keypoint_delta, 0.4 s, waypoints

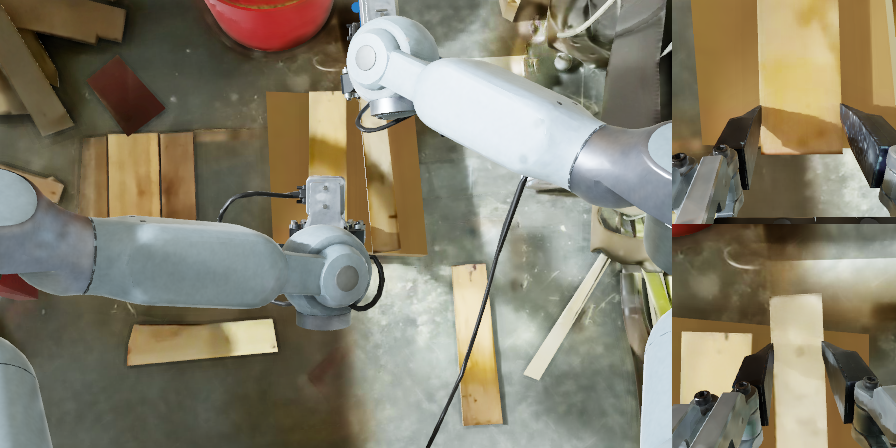R 48 1220 438, -4 97 23, 100 2 9, 32. L -11 1221 246, 0 94 34, 100 0 0, 50. Camera 1330, 0 98 20, 100 0 0

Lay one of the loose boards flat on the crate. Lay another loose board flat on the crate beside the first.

R490517498513500499489499497 L505500502483501504508501496
